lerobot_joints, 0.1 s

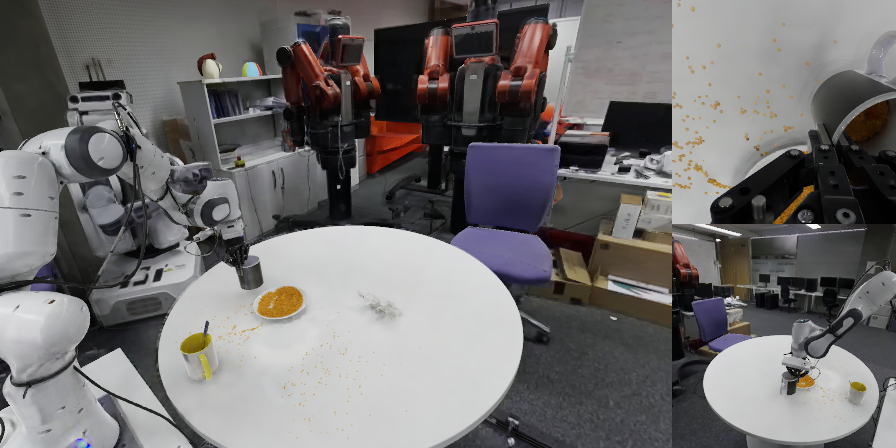R joints 36 29 -13 -113 7 141 90, 565 247 113, 1 -2 -100, 95 33 0, 5. Camera 54 -758 748, 65 64 -41, 68 -73 -7
{"j1.pos": 36.3, "j2.pos": 28.9, "j3.pos": -12.8, "j4.pos": -112.9, "j5.pos": 7.5, "j6.pos": 141.2, "j7.pos": 89.9, "grip.pos": 6}

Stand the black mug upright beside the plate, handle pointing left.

{"j1.pos": 35.4, "j2.pos": 32.4, "j3.pos": -12.0, "j4.pos": -110.2, "j5.pos": 9.7, "j6.pos": 141.9, "j7.pos": 90.9, "grip.pos": 0}
